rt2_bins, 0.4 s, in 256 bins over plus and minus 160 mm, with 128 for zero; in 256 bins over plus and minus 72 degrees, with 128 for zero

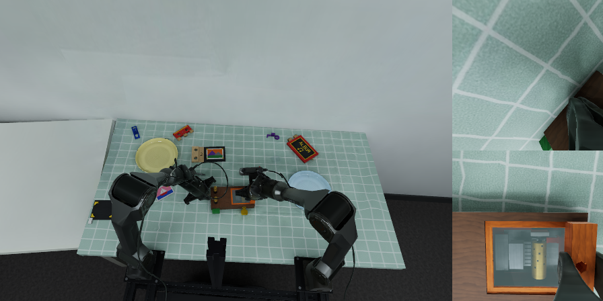R 269 -76 44, 26 3 -96, 11 -99 0, 19. L 258 99 21, 3 -42 -91, 57 -74 36, 0. Camera -141 30 1025, 53 1 -85, 6 -100 3

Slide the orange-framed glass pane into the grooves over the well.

0 129 127 128 127 128 128 231 127 134 127 128 128 128 255
